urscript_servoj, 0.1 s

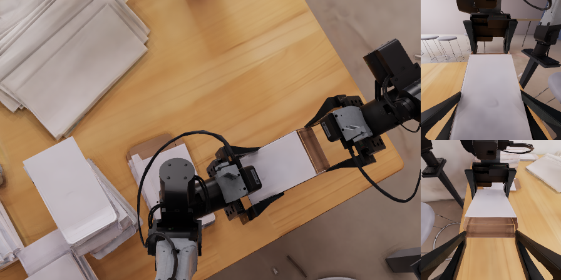R joints 1 95 55 -39 -54 -77, 301 -167 108, 10 81 -58, 99 -11 1, 82. L joints -32 124 61 33 63 27, 315 -60 79, -13 -97 -23, -99 13 1, 86. Camera 206 120 1264, 17 -11 -98, -52 -86 0
servoj([0.0204, 1.6624, 0.9622, -0.6741, -0.9436, -1.3392]) # right
rq_move(43) # right
servoj([-0.5542, 2.1570, 1.0567, 0.5725, 1.0920, 0.4684]) # left
rq_move(30) # left

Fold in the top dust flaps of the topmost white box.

servoj([0.0462, 1.6943, 0.9518, -0.6594, -0.8955, -1.3103]) # right
rq_move(52) # right
servoj([-0.5558, 2.1582, 1.0578, 0.5762, 1.0912, 0.4574]) # left
rq_move(39) # left
